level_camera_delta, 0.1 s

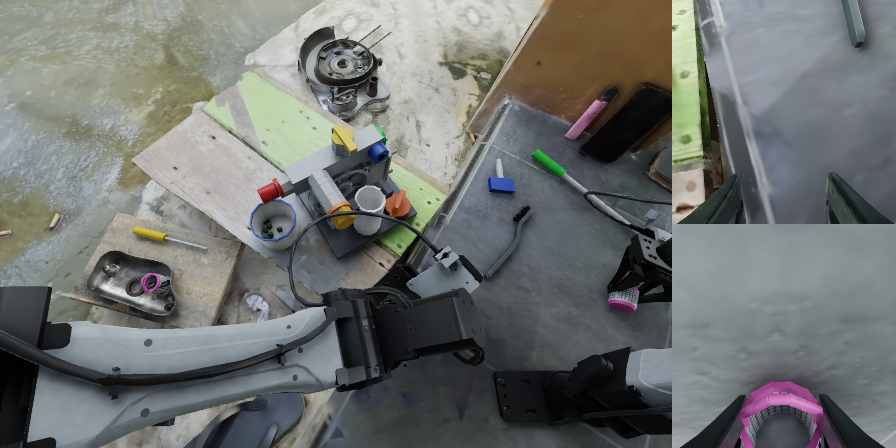R 496 536 105, -20 92 -33, 86 0 -51, 35. L 140 494 103, 50 72 48, 64 7 -77, 41. Camera 692, 0 92 39, 100 0 0

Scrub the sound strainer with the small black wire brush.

R500500500500500500465 L564494504505489492499
